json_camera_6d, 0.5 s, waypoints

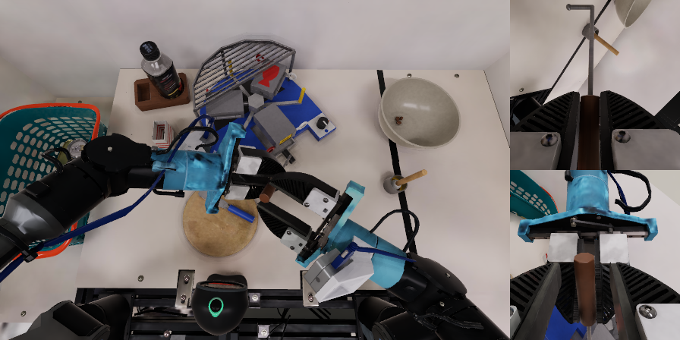R 26 38 367, -84 -50 22, 32 -78 -54, 41. L 34 13 406, 90 7 43, 32 -77 -55, 15. Camera 588, 0 -30 -95
{"right": {"position": [0.026, 0.038, 0.367], "rotation": [-0.437, 0.385, -0.813, 0.321, -0.777, -0.541], "gripper": 0.041}, "left": {"position": [0.034, 0.013, 0.406], "rotation": [-0.295, -0.631, 0.717, 0.324, -0.772, -0.546], "gripper": 0.015}}

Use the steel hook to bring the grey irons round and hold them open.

{"right": {"position": [0.039, 0.045, 0.365], "rotation": [-0.442, 0.381, -0.812, 0.322, -0.778, -0.540], "gripper": 0.042}, "left": {"position": [0.017, 0.005, 0.410], "rotation": [-0.291, -0.639, 0.712, 0.330, -0.766, -0.552], "gripper": 0.000}}
